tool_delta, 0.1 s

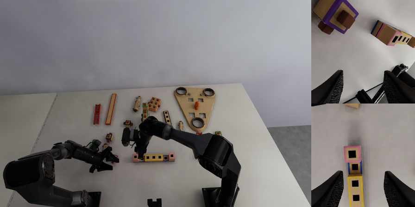R -103 759 323, -28 96 0, 4 1 100, 50. L -230 801 254, 71 70 -5, 65 -63 43, 50. Camera 887, -2 79 62, 100 3 0

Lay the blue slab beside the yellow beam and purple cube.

R491517471496501504500 L499495500511498508499
